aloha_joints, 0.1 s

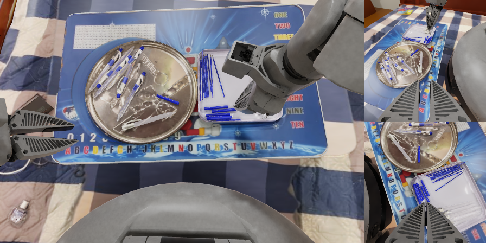R joints 8 -40 -76 -95 21 -64 46, 519 -109 65, 7 21 -97, 94 -33 0, 1. L joints 64 66 -1 -108 -21 23 -62, 424 241 132, 21 -61 -77, -94 -34 0, 25. Camera 268 0 729, 30 3 -95, 3 -100 -2
[1.117, 1.148, -0.024, -1.882, -0.367, 0.398, -1.074, 0.21, 0.140, -0.705, -1.325, -1.650, 0.365, -1.118, 0.801, 0.01]

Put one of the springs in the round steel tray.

[1.117, 1.148, -0.024, -1.882, -0.367, 0.398, -1.074, 0.22, 0.139, -0.683, -1.323, -1.661, 0.360, -1.141, 0.775, 0.00]
